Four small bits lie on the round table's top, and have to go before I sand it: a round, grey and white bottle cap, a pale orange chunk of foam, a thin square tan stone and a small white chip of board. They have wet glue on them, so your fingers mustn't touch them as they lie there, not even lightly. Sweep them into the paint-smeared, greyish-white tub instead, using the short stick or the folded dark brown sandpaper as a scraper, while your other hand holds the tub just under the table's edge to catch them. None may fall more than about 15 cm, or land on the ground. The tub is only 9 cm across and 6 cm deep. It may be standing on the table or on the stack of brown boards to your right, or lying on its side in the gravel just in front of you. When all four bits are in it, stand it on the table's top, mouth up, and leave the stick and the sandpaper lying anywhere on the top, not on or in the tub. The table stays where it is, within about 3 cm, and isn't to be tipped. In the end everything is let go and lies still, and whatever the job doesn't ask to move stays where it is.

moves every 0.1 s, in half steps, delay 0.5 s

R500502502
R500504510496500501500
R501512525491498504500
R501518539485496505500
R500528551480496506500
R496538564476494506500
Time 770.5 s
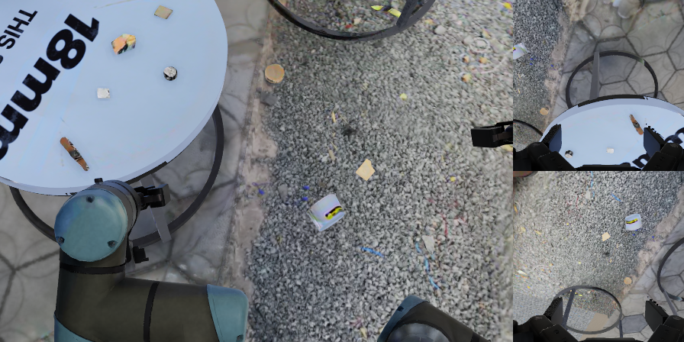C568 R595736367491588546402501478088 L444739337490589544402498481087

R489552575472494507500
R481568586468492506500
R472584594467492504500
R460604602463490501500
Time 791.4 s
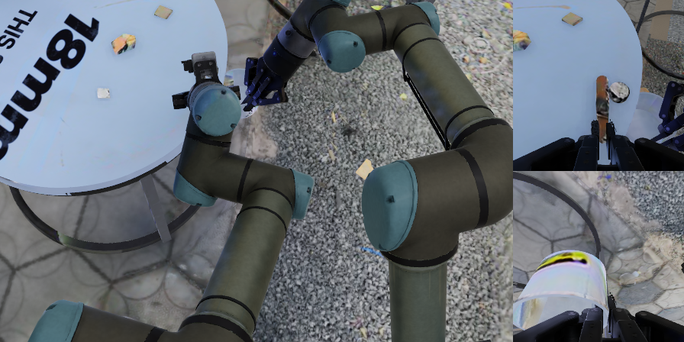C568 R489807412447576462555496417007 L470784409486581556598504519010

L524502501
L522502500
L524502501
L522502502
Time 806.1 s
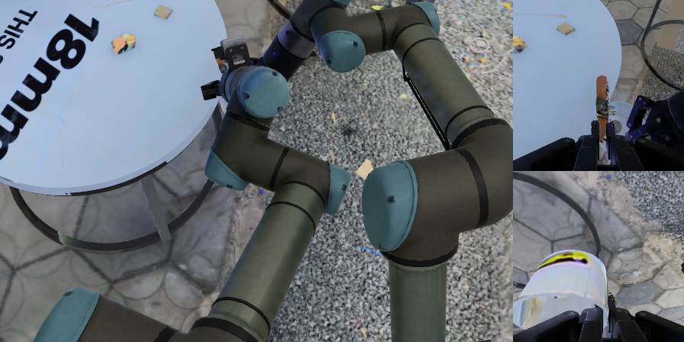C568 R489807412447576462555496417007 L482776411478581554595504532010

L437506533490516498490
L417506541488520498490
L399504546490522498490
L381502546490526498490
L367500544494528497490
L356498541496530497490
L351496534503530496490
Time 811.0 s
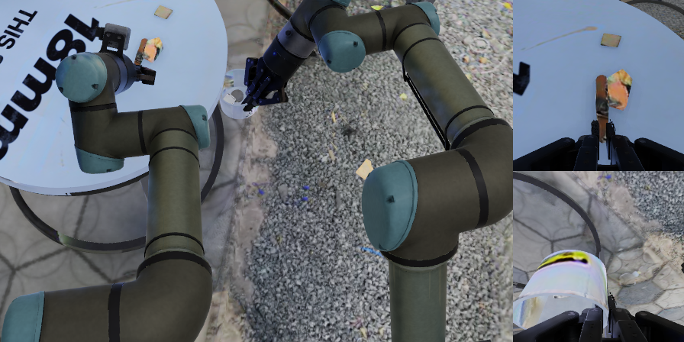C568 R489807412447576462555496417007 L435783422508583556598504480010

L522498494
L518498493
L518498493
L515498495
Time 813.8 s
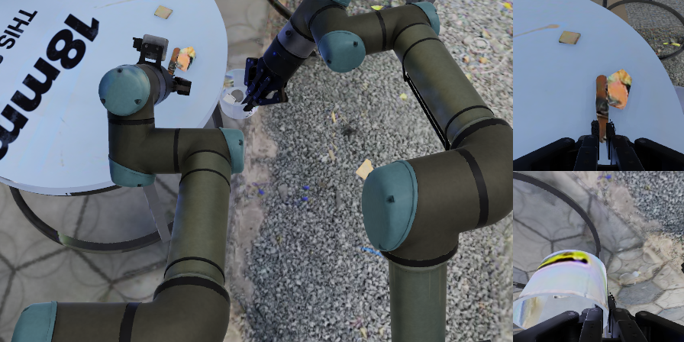C568 R489807412447576462555496417007 L451783416508582556598504480010

L523498496500508500490
L532500492500506500490
L532502490
L531500490
L531500490
L526500491
L526500491
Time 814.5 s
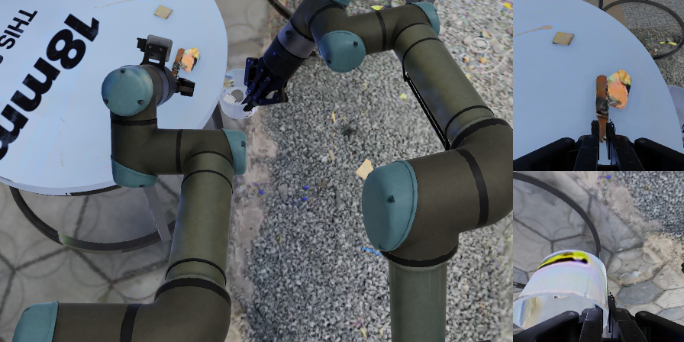C568 R489807412447576462555496417007 L454783416510582556597504477010

L528500491
L531500490
L531500490
L526500491
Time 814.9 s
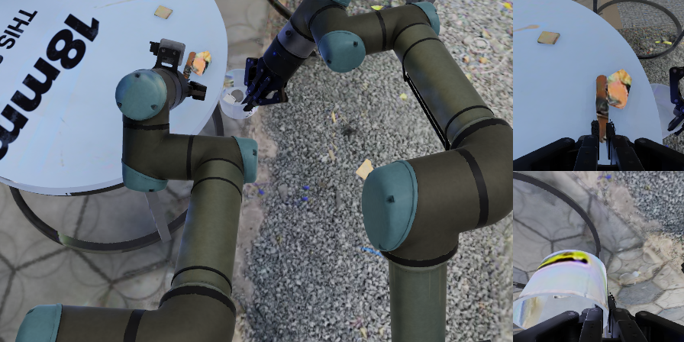C568 R489807412447576462555496417007 L459783414510582556597504477010

L524500490
L522500492
L522500492
L522500492
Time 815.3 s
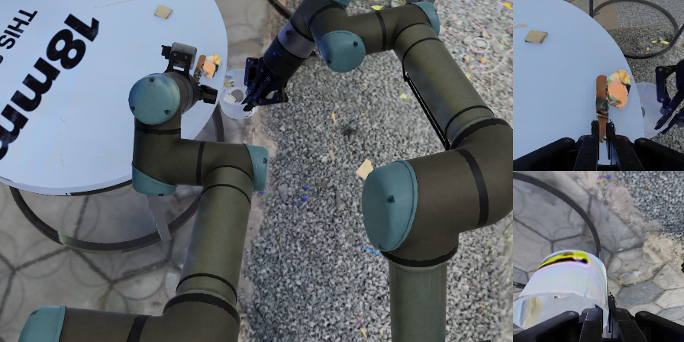C568 R489807412447576462555496417007 L464783412510582556597504477010

L522500492
L524500492
L524502492
L522502492
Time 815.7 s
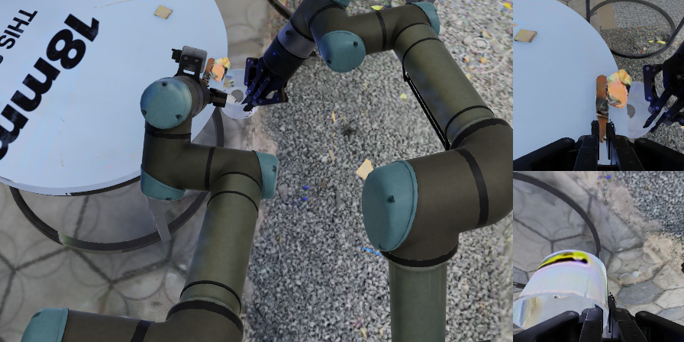C568 R489807412447576462555496417007 L469783411510582556597504477010

L513500494
L507490497
L504484499
L500474500
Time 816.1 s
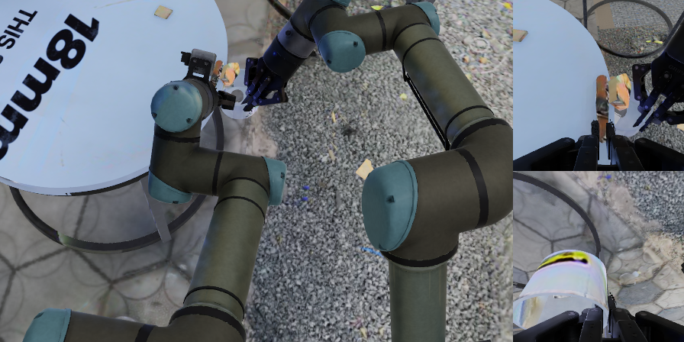C568 R489807412447576462555496417007 L473784409510582556597504477010

L495468503
L491464504
L491466504
L493472503
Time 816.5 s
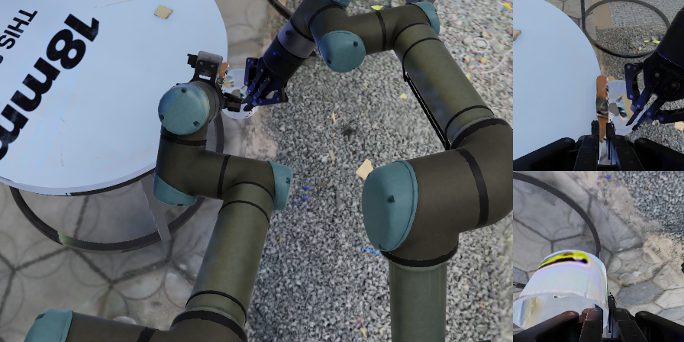C568 R489807412447576462555496417007 L475783408510582556597504477010

L496484501
L498494500
hold
hold
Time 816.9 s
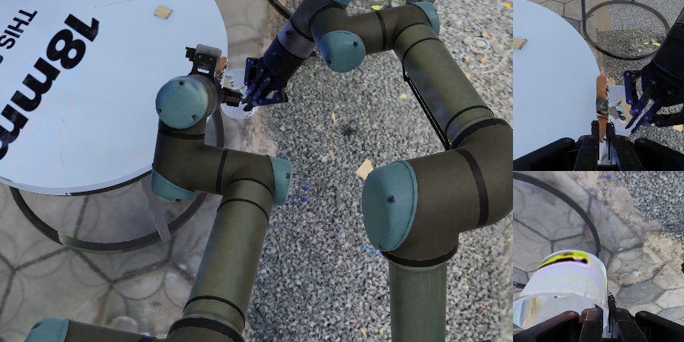C568 R489807412447576462555496417007 L475778409510583556597504477010

L497498506
L492494523498506502490
L484490550496512501490
L473488576493518503490
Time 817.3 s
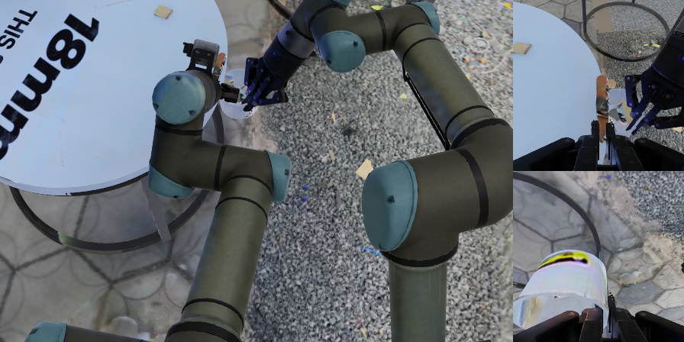C568 R489807412447576462555496417007 L474775409510582556597504477010

L459488594493522503490
L445490605493526503490
L432492611494528501490
L419496613496530501490
L406498608498530500490
L397504600498530498490
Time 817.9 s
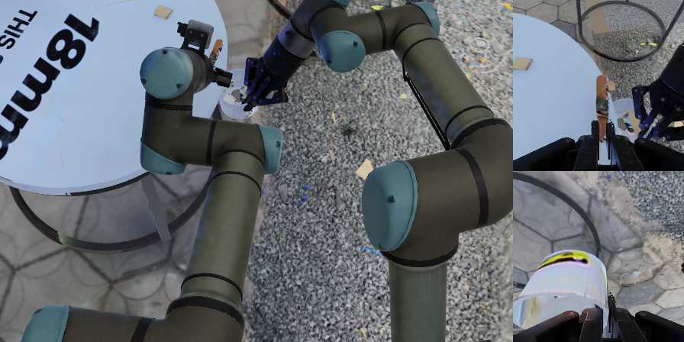C568 R489807412447576462555496417007 L471773418513584553595504469010

L393508587501528496490
L394510573503526496490
L401512556503522496490
L414512542503518496490
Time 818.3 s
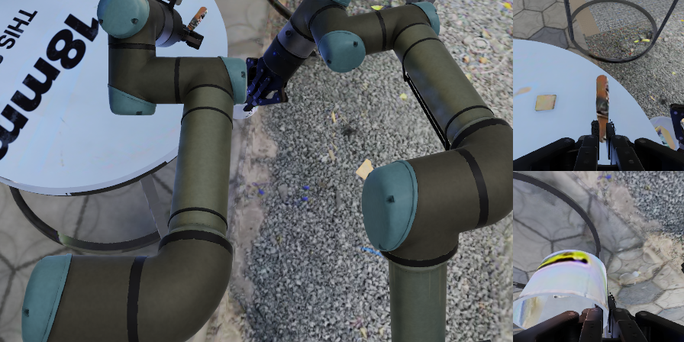C568 R489807412447576462555496417007 L458771438521586547588504452010

L435512528503514496490
L458510516502508498490
L482508507
L496506501
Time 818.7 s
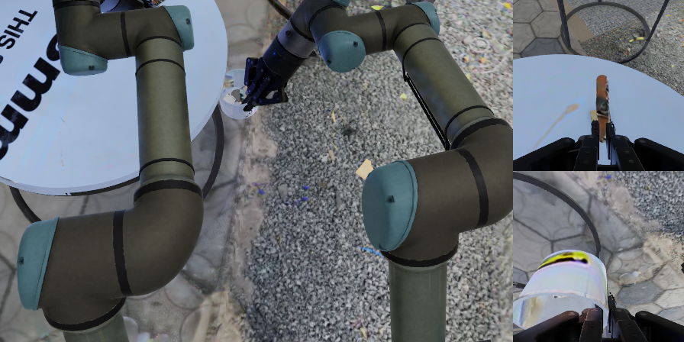C568 R489807412447576462555496417007 L439771454531585543578503438010

L498506500
L498504500
hold
hold
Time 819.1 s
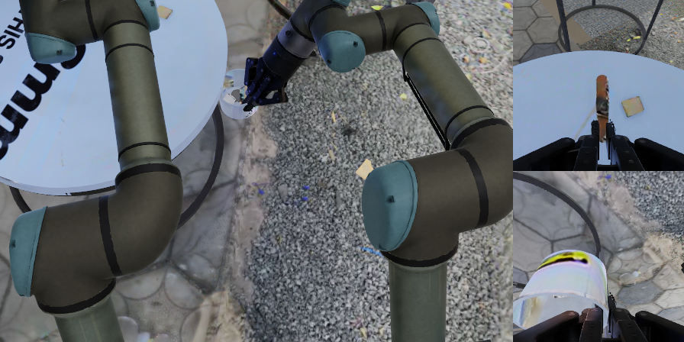C568 R489807412447576462555496417007 L428773459536583542573503432010

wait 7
L502512498
L505524497
L505534493500498500490
L507528493
L507522493
L507518495
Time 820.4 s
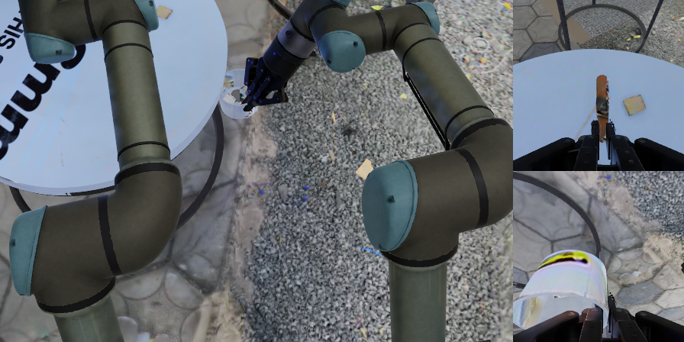C568 R489807412447576462555496417007 L428773459536583542573503432010

L510512492
L512506490
L517500485
L520502483
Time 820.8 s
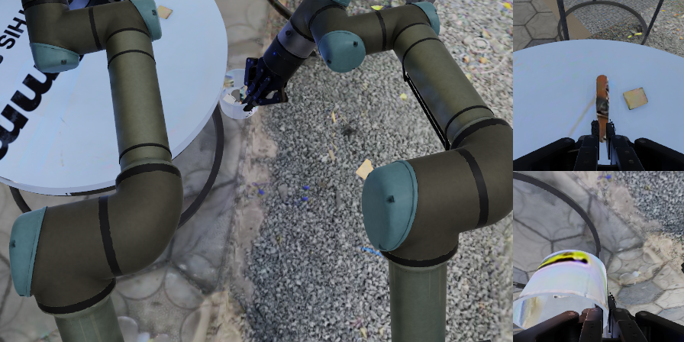C568 R489807412447576462555496417007 L428780458535584542574503433010

L525502478
L525502476
L527502475
L527502475
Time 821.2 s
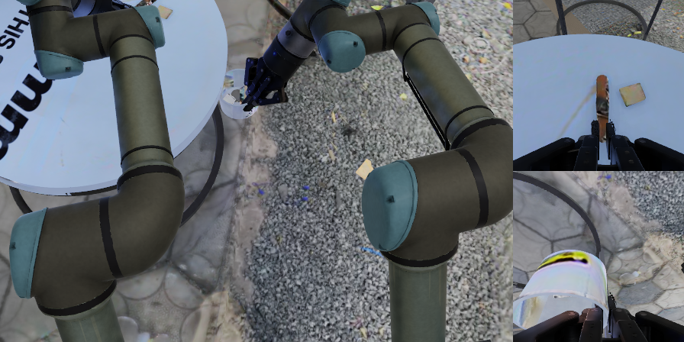C568 R489807412447576462555496417007 L430782456535583542574503433010

L527500475
L528500473
L520500479
L520500481
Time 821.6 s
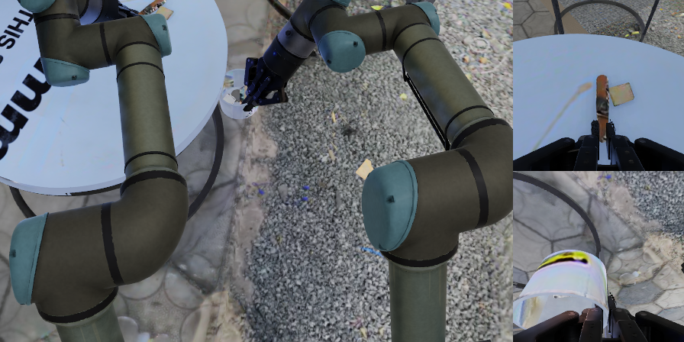C568 R489807412447576462555496417007 L433782453535583543574503433010

L522500480
L527500475
L527500475
L525500474
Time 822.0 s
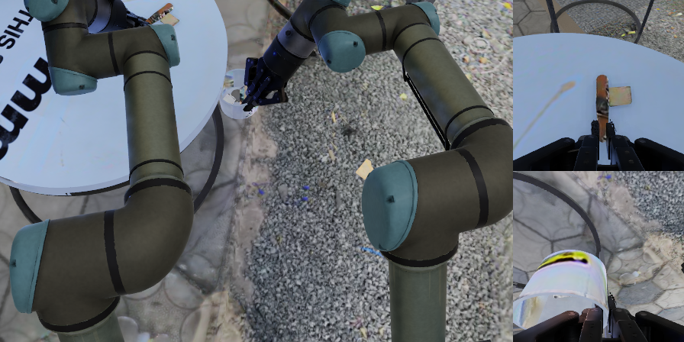C568 R489807412447576462555496417007 L437783448535583542574503433010

L527500475
L520500481
L520500481
L520498479
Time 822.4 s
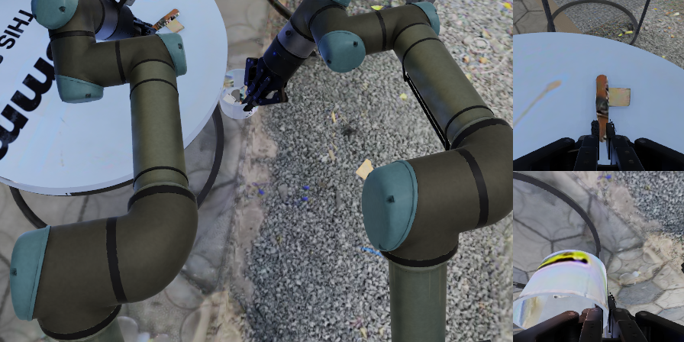C568 R489807412447576462555496417007 L441783445535583542574503433010

L528500473
L527500475
L527498475
L525498474
